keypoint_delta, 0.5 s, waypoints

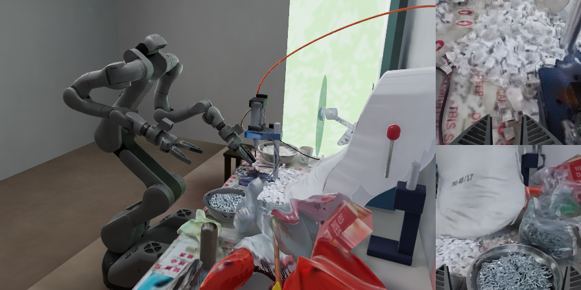R -100 639 1605, 87 37 -32, -35 1 -94, 119. L 185 811 1969, 66 69 -31, -42 -1 -91, 31. Camera 877, 0 34 94, 100 0 0

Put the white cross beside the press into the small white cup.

L525527490499501496502500504
